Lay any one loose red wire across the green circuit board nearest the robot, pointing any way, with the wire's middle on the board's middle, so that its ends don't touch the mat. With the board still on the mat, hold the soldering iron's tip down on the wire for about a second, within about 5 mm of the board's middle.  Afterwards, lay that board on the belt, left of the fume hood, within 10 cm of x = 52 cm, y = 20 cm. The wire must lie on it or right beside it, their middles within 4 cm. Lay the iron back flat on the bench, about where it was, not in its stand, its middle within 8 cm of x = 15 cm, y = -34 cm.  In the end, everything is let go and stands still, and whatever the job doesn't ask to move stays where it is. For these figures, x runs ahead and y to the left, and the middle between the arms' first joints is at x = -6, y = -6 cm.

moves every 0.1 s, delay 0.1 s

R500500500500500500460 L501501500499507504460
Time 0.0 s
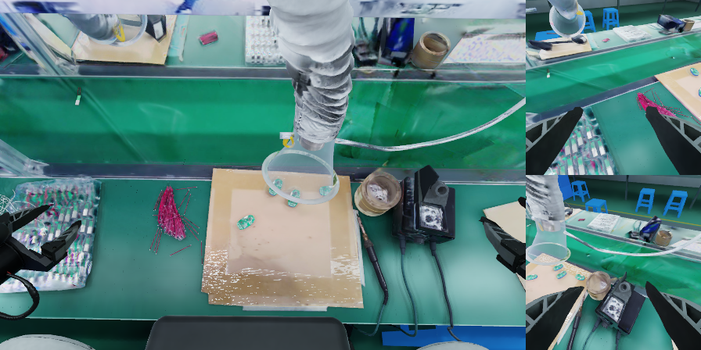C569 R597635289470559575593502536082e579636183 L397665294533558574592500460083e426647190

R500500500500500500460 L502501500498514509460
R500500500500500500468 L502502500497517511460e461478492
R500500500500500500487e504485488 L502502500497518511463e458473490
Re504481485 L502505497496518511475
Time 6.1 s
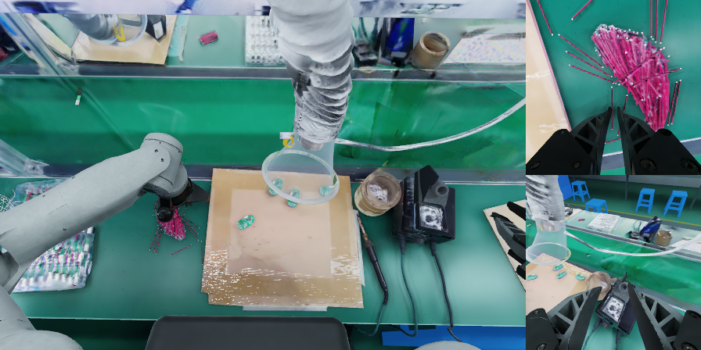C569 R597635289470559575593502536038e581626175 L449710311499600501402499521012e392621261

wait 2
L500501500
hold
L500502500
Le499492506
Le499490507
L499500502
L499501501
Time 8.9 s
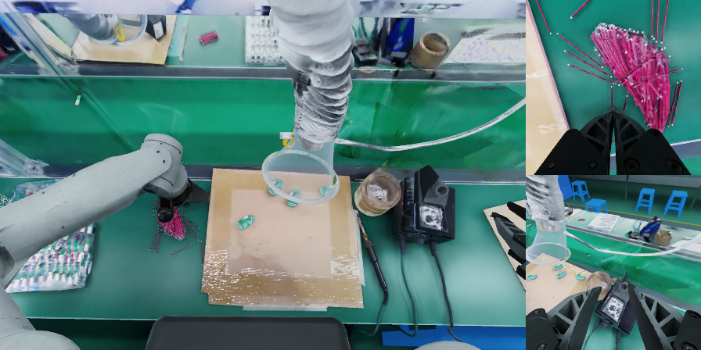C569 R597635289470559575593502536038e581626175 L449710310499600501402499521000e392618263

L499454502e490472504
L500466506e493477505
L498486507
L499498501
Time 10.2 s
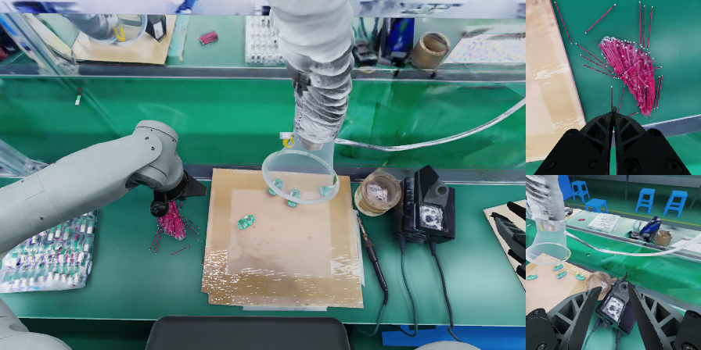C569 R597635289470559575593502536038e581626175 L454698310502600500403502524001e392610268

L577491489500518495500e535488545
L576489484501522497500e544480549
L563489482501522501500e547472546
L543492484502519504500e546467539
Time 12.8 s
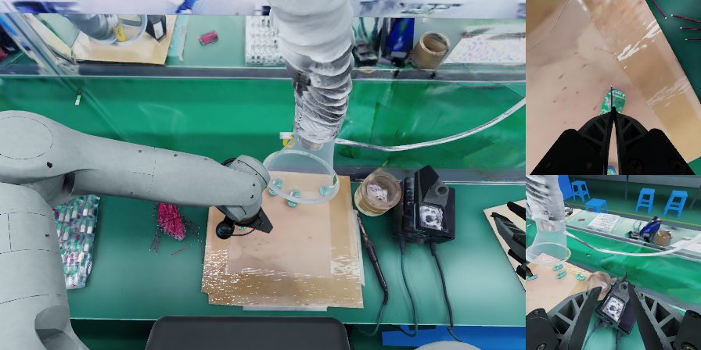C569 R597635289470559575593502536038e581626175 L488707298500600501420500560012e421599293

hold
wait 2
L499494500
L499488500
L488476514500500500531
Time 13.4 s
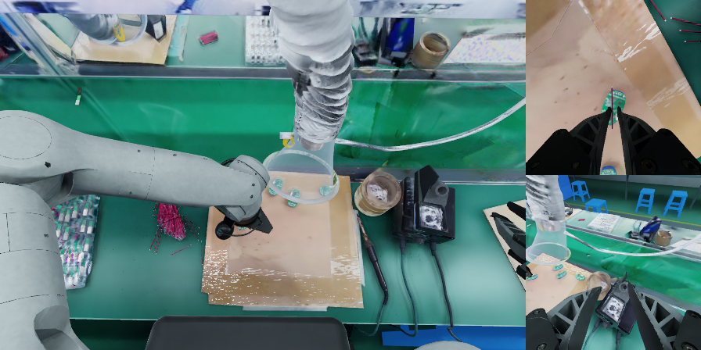C569 R597635289470559575593502536038e581626175 L488705298500600500420500560013e419596292

L477467528500500500531
L472461537502499500518
L472461537
L472461536
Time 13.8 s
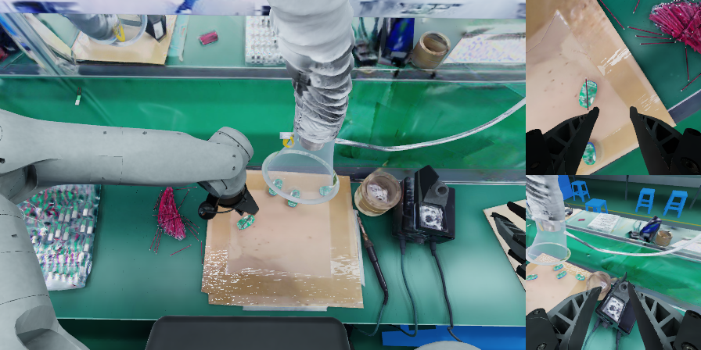C569 R597635289470559575593502536038e581626175 L477692308500600499420500561043e412588289

L471461537
L483476524e492479493
L494491510e500488499
L498499501
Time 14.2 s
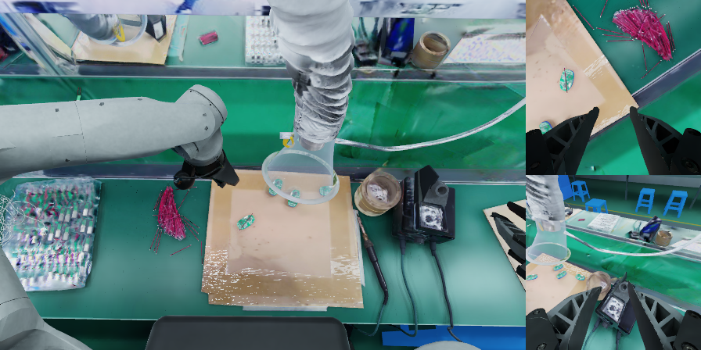C569 R597635289470559575593502536038e581626175 L470682317500600500420500559043e407581286

hold
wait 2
R502507499e497501499
R505526496498502499500e489503494
R506551490496505499500e476505488
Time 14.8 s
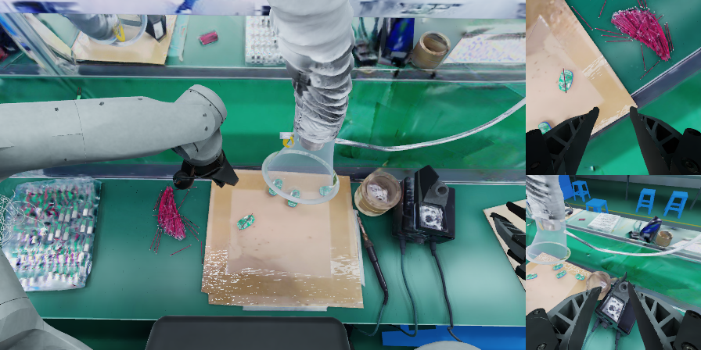C569 R598639288471559575594501535038e578627174 L470682317500600501420500560043e407580286

R500572484496506499500e464506484
R489585479496505499500e455506482
R474589476496504500500e450504483
R458584477498503501500e447502486
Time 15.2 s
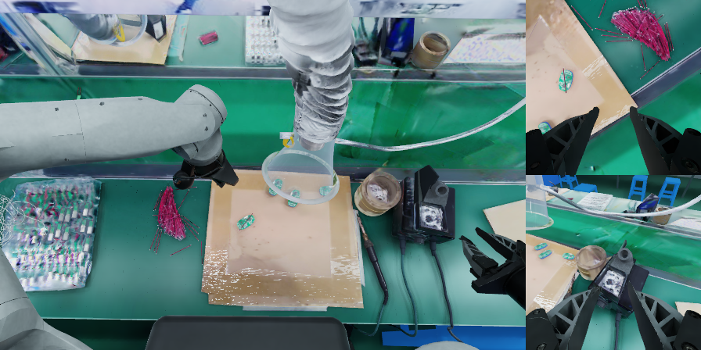C569 R596670281479564574596498528038e562628168 L470682317500600501420500560043e407580286

R445572480500501503500e446499489
R438557486503500504500e449497493
R440540492504500503500e455495496
R449526496504501503500e465495498
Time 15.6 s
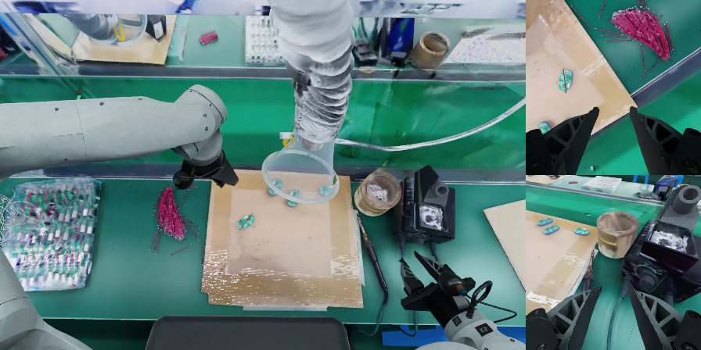C569 R574694276479561577596499528038e544628165 L470682317500600501420500560043e407580286

R467513499503501503500e478496499
R486506499e491499500
R497502499
hold
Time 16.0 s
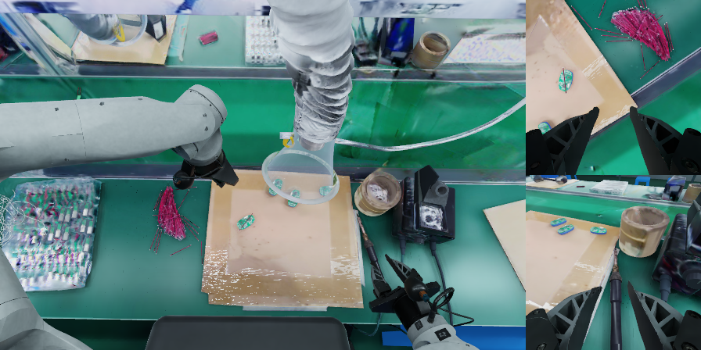C569 R566697276478558578596501527038e538628165 L470682317500600501420500560043e407580286

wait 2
R500512504e508505502
R499534511e522513507
R498539513e526516510
R497523507e514510506
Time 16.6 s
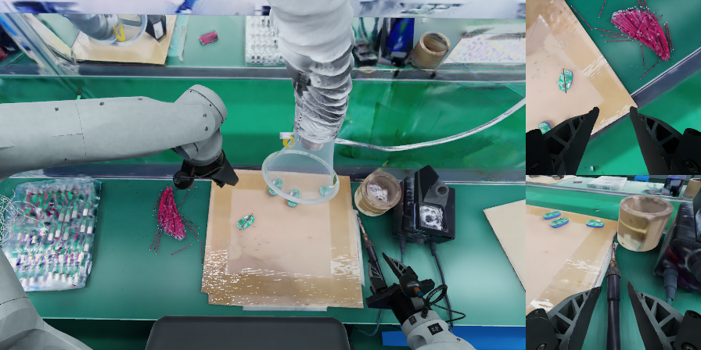C569 R566705278479558578596500526038e541630166 L470682317500600501420500560043e407580286

R499506502
hold
hold
hold
R500499501500499500462
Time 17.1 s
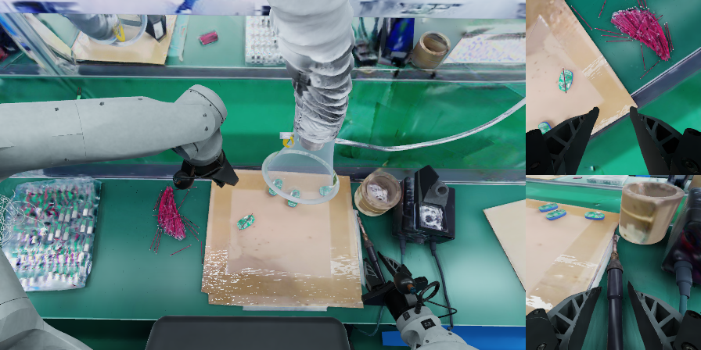C569 R565709279478558578596501527038e544632167 L470682317500600501420500560043e407580286

R500499501500499500462
R500500501500500500475
R500500501500500500482
R500500501500500500482
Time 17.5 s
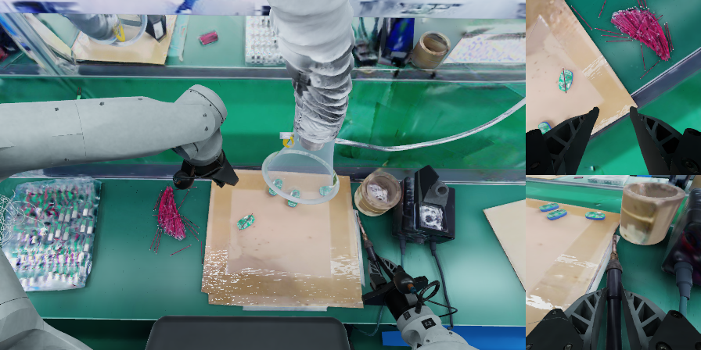C569 R565709279477558578596501527018e544631166 L470682317500600501420500560043e407580286

R500500500500500500482
R500493500
R500486500
R495473500
R490465500
R492475500
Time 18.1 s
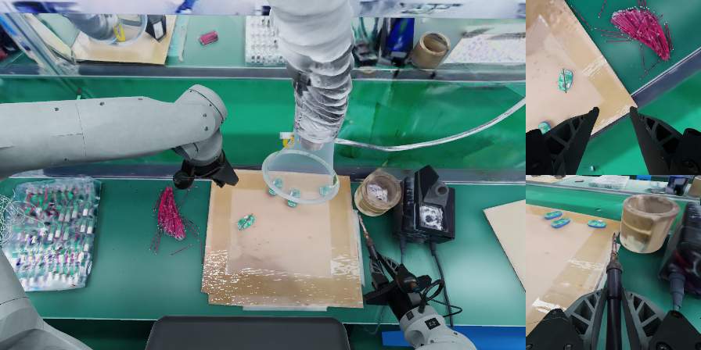C569 R564702279478559578596501527018e544629165 L470682317500600501420500560043e407580286

R498491500
hold
hold
hold
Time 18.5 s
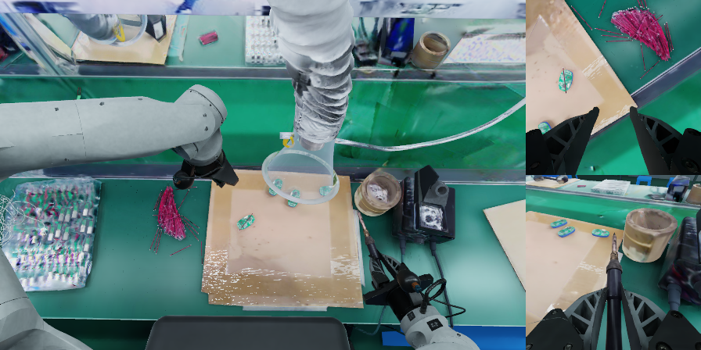C569 R563697279478558578596500528018e543627164 L470682317500600501420500560043e407580286

R493500503499498501490e501502501
R473502511498491501490e508508505
R449501520496482501490e519517511
R431498523494475501490e527524518
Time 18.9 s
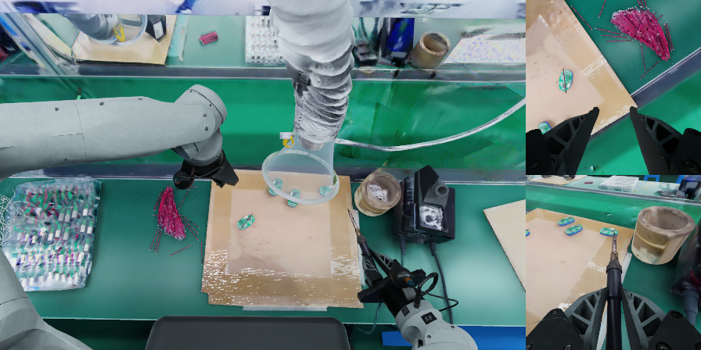C569 R556699281471561573593502536018e545629165 L470682317500600501420500560043e407580286

R424494520493472499490e533528525
R427491513493471495490e537528531
R436489505493472492490e539526535
R450489499494475490490e538522538
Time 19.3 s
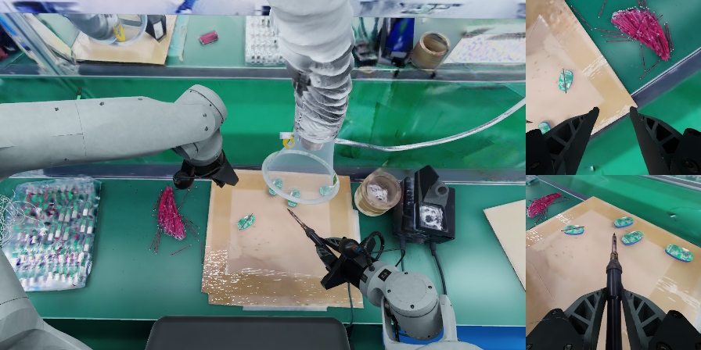C569 R525698286449573545570506571018e560639177 L470682317500600501420500560043e407580286

R464489495495479488490e534517537
R477490494496484488490e529512533
R485491496498489491490e522507526
R492494498500494495490e514503515
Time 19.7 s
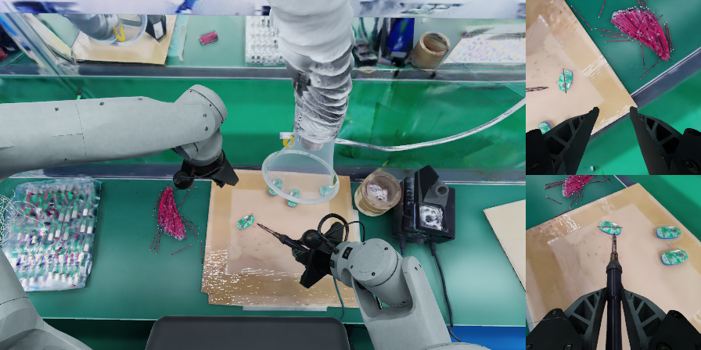C569 R515695283453584528553502585018e571645188 L470682317500600501420500560043e407580286

R496497499501498498490e506500505
hold
hold
hold
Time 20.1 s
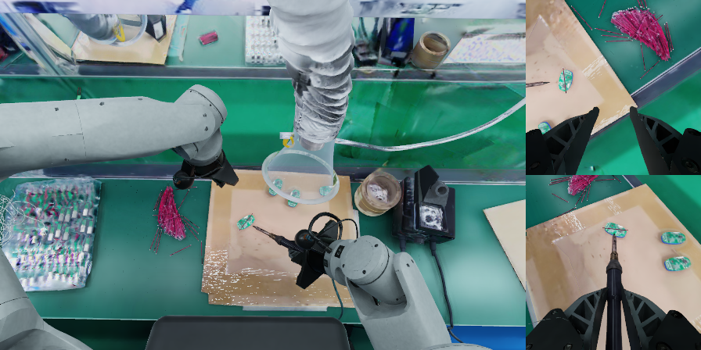C569 R514695283454584527552501586018e574645191 L470682317500600501420500560043e407580286

hold
R496503504e500504506
R487510510e497510514
R485511513e495512517
R490506508e496507510
